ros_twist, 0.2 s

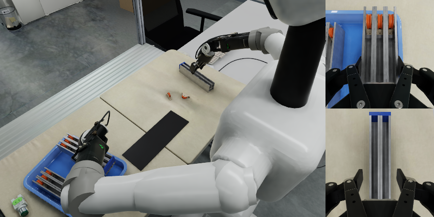R 484 -455 74, 34 -7 -94, -18 -98 1, 62. L 535 273 92, 53 12 -84, 22 -98 0, 64. Camera -22 428 881, 43 -50 -75, -76 -65 0

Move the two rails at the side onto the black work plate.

right_twist: {linear: {x: -0.009, y: 0.006, z: -0.070}, angular: {x: 0.00, y: 0.00, z: 0.00}}
right_gripper: {position: 0.062}
left_twist: {linear: {x: -0.002, y: 0.011, z: -0.090}, angular: {x: 0.00, y: -0.01, z: 0.00}}
left_gripper: {position: 0.023}
